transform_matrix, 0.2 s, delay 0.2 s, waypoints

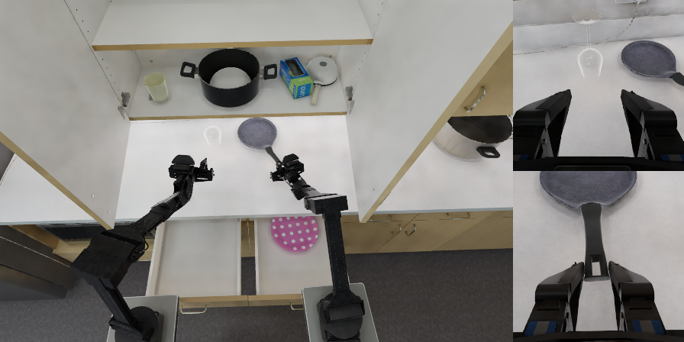R 655 -198 67, 85 24 -47, 28 -96 2, 25. L 542 136 301, 93 -14 -34, -15 -99 -1, 53. Camera -86 -48 1179, 54 -3 -84, -7 -100 -1
right matrix: 0.443 0.278 0.852 0.655 0.143 -0.960 0.239 -0.198 0.885 0.016 -0.465 0.067; gripper: 0.025
left matrix: 0.338 -0.150 0.929 0.542 -0.065 -0.989 -0.136 0.136 0.939 -0.015 -0.344 0.301; gripper: 0.053

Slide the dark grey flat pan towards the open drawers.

right matrix: 0.445 0.254 0.859 0.612 0.117 -0.967 0.225 -0.153 0.888 0.000 -0.460 0.066; gripper: 0.000
left matrix: 0.459 -0.130 0.879 0.518 -0.065 -0.991 -0.113 0.175 0.886 -0.005 -0.464 0.259; gripper: 0.052
